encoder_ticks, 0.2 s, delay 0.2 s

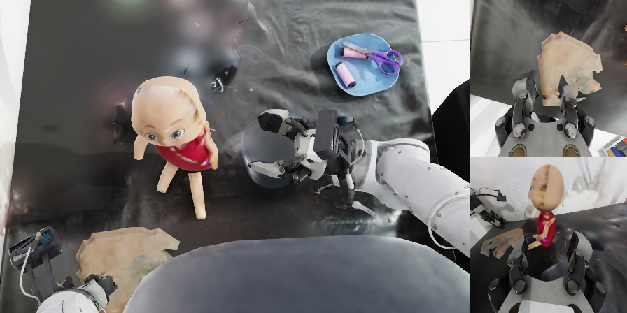R joints -30 -60 -3 -51 -48 -41 -53, 471 -22 123, 22 97 11, 97 -21 -8, 79. L joints 114 -95 -86 -135 94 27 -79, 257 246 54, 36 9 -93, 47 -88 10, 40. Camera 150 20 986, 32 -1 -95, -2 -100 0
1702,1360,2012,1465,1505,1583,1450,79,3346,967,1065,515,3113,2359,1150,40

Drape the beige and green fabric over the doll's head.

1705,1360,2003,1465,1511,1586,1447,80,3367,957,1061,522,3109,2371,1153,40
